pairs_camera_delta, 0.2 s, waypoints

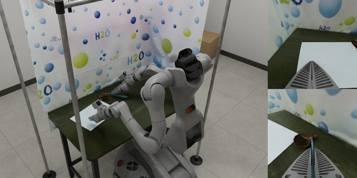R -175 34 2085, -76 48 43, 11 -56 82, 7. L -304 206 1797, -60 26 76, 63 -44 64, 0. Camera 1233, 0 -83 -56

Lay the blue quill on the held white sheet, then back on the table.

R: position x=+1 y=+3 z=+0 rotation rx=-0.2 ry=+0.1 rz=-0.1 grip=-7 | L: position x=+0 y=+0 z=+0 rotation rx=+0.1 ry=+0.0 rz=+0.0
